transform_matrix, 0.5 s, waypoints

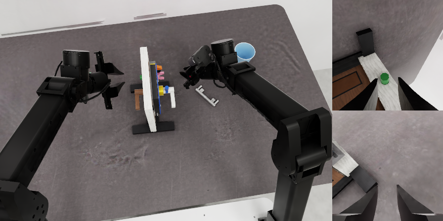R 538 -122 81, 48 61 -64, 66 -72 -20, 23. L 512 97 132, 45 -52 -72, 85 0 53, 26. Camera 149 -6 747, 35 -4 -94, -14 -99 -1
right matrix: 0.582 0.660 0.475 0.538 0.325 -0.724 0.608 -0.122 0.745 -0.199 -0.636 0.081; gripper: 0.023
left matrix: 0.276 0.851 0.447 0.512 0.851 0.000 -0.525 0.097 -0.446 0.526 -0.724 0.132; gripper: 0.026

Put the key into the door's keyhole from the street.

right matrix: 0.776 0.568 0.273 0.448 0.550 -0.822 0.147 -0.196 0.308 0.036 -0.951 0.058; gripper: 0.024
left matrix: 0.259 0.863 0.433 0.509 0.861 -0.003 -0.508 0.101 -0.437 0.505 -0.744 0.126; gripper: 0.025
